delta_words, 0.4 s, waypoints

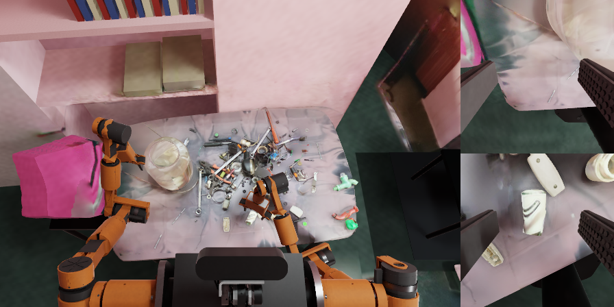R 106 1372 376, 0 100 0, 88 0 -48, 72. L -371 1162 493, 2 100 1, 100 -2 4, 72. Camera 1453, 0 90 43, 100 0 0

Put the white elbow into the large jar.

R left 7 down 56 near 3 tipaway 0 close 17 L right 0
